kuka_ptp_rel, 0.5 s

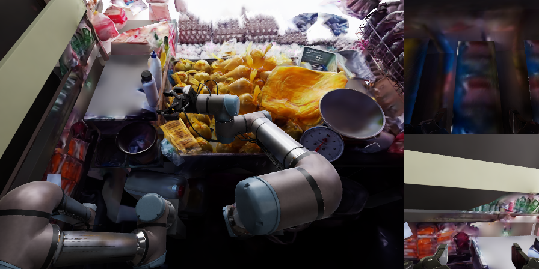R joints 104 -94 126 -186 -31 153, 372 211 548, 25 94 -23, 97 -24 10, 84. L joints 185 -55 136 -230 -91 6, -174 821 211, -5 86 -51, -100 -2 7, 83. Camera -167 18 1177, 52 3 -85, 1 -100 -3

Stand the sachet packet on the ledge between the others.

L: PTP_REL {A1 4.19, A2 -14.24, A3 4.36, A4 9.96, A5 -3.58, A6 2.18}
L: GRIP(83.3)
